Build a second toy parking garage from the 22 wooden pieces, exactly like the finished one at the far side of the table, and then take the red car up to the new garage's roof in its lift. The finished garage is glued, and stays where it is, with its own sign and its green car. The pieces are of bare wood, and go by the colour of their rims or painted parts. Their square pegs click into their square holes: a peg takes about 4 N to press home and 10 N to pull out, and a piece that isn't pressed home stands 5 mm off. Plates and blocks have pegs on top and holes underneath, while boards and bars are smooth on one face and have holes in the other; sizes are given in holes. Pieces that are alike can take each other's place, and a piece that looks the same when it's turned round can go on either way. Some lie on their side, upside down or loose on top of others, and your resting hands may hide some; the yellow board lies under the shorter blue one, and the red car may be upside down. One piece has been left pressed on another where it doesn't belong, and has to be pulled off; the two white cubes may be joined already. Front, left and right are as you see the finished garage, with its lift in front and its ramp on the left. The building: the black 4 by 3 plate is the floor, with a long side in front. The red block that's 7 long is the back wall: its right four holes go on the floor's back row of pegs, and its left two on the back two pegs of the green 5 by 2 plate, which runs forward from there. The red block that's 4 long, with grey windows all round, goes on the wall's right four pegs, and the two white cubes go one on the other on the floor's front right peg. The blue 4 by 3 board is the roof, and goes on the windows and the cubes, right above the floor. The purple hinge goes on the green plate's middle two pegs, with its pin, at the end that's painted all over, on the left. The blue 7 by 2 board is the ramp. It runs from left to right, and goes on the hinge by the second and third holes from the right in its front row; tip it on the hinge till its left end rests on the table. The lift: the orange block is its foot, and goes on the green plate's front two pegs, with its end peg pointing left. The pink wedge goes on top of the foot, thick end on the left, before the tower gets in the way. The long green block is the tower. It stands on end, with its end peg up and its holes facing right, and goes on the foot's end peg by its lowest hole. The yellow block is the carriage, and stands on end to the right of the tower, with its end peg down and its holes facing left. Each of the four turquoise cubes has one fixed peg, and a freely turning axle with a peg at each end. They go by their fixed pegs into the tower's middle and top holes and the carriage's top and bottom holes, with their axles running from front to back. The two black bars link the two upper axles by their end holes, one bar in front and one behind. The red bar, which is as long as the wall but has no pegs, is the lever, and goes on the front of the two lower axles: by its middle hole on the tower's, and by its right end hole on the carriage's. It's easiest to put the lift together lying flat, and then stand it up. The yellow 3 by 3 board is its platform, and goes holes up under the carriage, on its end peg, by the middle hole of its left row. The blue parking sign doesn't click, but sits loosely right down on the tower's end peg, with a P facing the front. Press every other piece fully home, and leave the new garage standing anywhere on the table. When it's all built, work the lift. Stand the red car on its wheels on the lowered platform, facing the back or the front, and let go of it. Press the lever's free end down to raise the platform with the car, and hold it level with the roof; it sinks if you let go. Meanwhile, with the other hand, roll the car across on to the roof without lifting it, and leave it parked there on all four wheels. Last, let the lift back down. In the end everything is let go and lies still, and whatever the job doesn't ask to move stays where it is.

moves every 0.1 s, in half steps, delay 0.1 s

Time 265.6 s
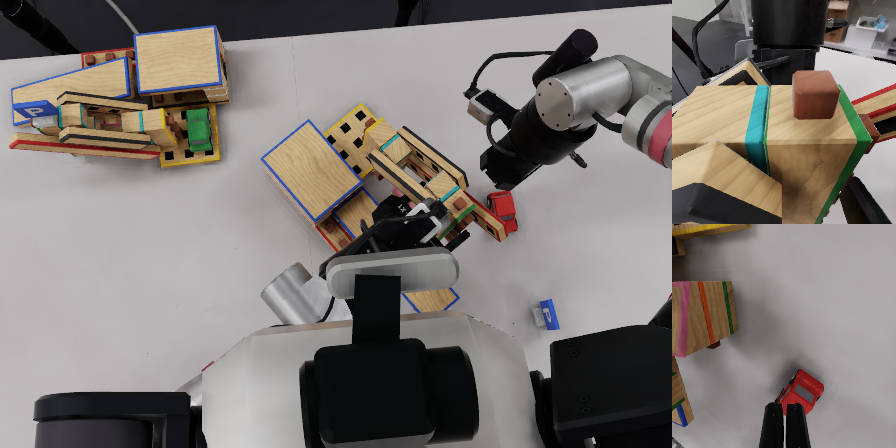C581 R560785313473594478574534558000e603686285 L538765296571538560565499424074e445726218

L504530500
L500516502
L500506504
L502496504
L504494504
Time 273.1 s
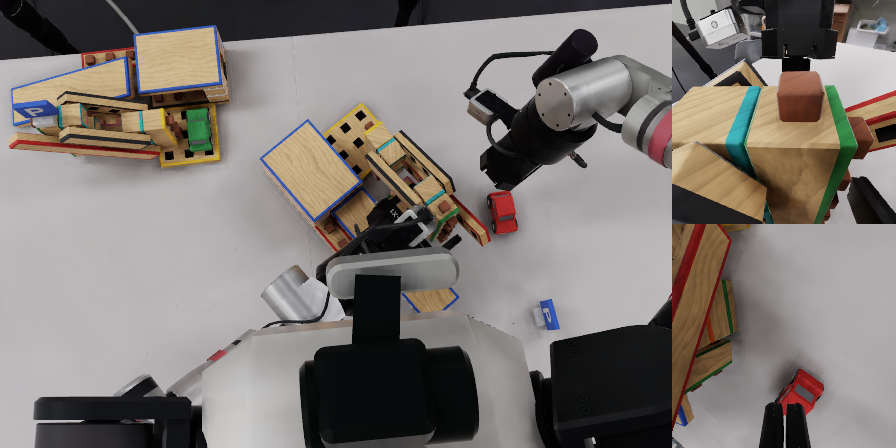C581 R560785313473594478574534558000e603686285 L536781298572534560565499424086e448726224

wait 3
L498500496
L495500493
L489502489
L483502486
L480502480
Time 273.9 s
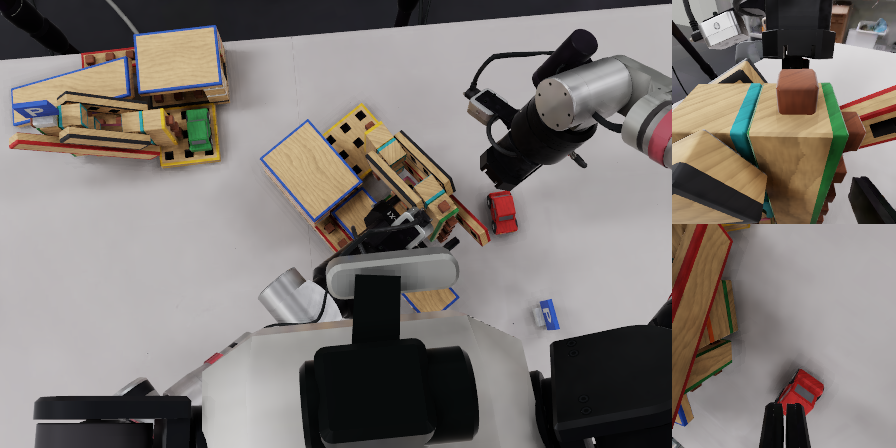C581 R560785313473594478574534558000e604686284 L535781297572534561565499424087e446726223

L476502477
R509500491504510500500 L476494477
R516498480506520501500 L476486477
R536496460508542503500 L464480478497500506500
R544494444510560505500 L452478479493502511500
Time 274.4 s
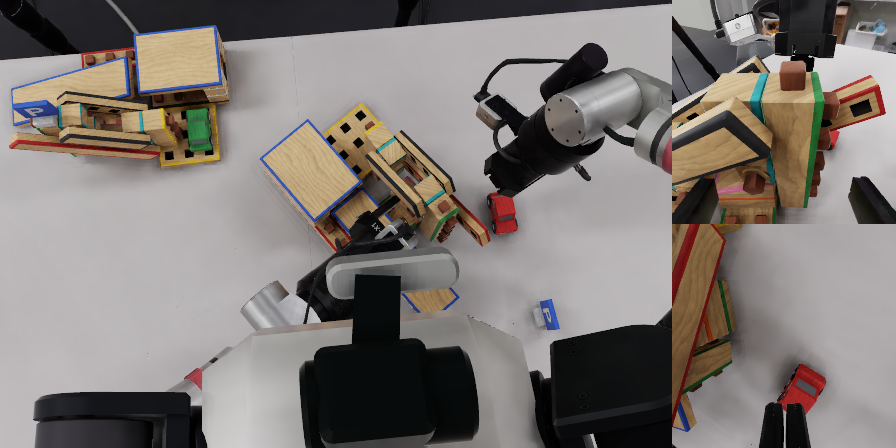C581 R562785310470594485580533550000e608684280 L529778292572534560565500424087e440725218

R546498430509572509500 L435484487488504521486
R533500433511570513500 L424490492485506527486e461482466
R521500450505542509500 L454494495490504517491e492492465
R504502462503534510500 L448498498484506518481e490492479
R494502477505534513500 L464500502489502513483
